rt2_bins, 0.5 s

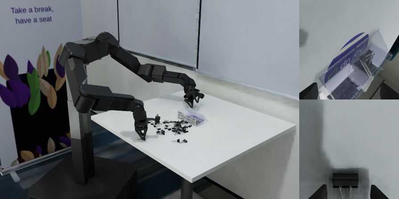R 425 -223 25, 13 4 -99, 34 -94 1, 40. L 598 264 58, 40 -72 -56, 62 -24 75, 60. Camera 987 -1670 802, -32 88 -34, 94 34 0

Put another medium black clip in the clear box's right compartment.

0 129 128 122 128 128 128 150 128 128 128 128 128 128 101
